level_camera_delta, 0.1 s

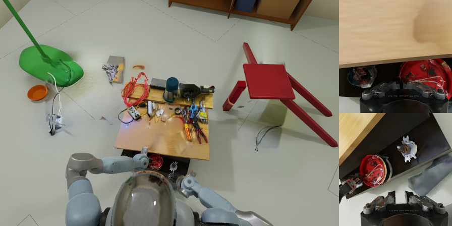R 27 1365 291, -37 87 34, 64 50 -58, 20. L -123 1455 437, 8 94 34, 97 1 -23, 2. Camera 1514, 2 87 49, 100 -2 0

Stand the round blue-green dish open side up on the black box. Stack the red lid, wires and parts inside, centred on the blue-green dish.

R500500500500500500501 L501506500500500500498
